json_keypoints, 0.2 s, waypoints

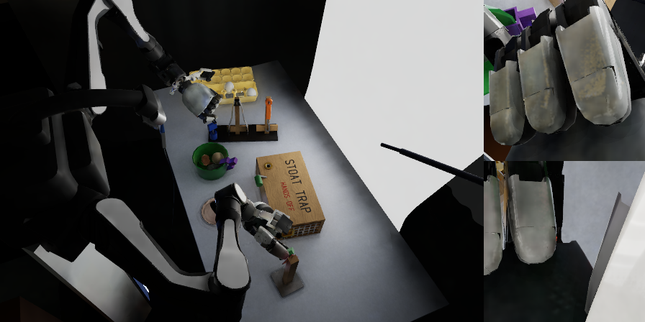R 367 -258 115, 8 -90 -43, -39 -42 82, 56, tips 32 113 71, 34 32 78, 22 72 5, 35 72 -11, 51 70 -24. L 345 278 138, 0 0 -100, 26 -96 0, 28, tips 37 -99 72, 37 -44 73, 19 -71 12, 34 -70 -2, 41 -78 -26. Camera 122 -570 1023, 22 56 -80, 93 -37 0
{"right": {"points": [358.3, -149.9, 166.6, 382.3, -242.0, 84.2, 352.3, -274.1, 146.6], "thumb": [31.9, 113.2, 70.6], "index": [34.5, 31.8, 77.6], "middle": [21.9, 72.1, 4.6], "ring": [35.0, 72.2, -10.7], "little": [50.6, 69.8, -23.6]}, "left": {"points": [344.7, 278.3, 258.2, 351.2, 255.1, 138.2, 338.5, 301.5, 138.2], "thumb": [36.9, -98.6, 71.9], "index": [36.9, -44.3, 72.9], "middle": [19.4, -70.6, 11.9], "ring": [34.3, -70.2, -2.3], "little": [41.0, -78.1, -26.3]}}

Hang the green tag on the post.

{"right": {"points": [359.0, -151.1, 166.0, 378.7, -248.6, 93.4, 356.6, -271.3, 139.1], "ring": [34.9, 72.1, -10.8]}, "left": {"points": [344.9, 278.4, 258.3, 352.2, 252.6, 138.3, 338.1, 304.5, 138.3], "thumb": [36.9, -98.2, 71.8], "index": [36.9, -45.0, 72.7]}}
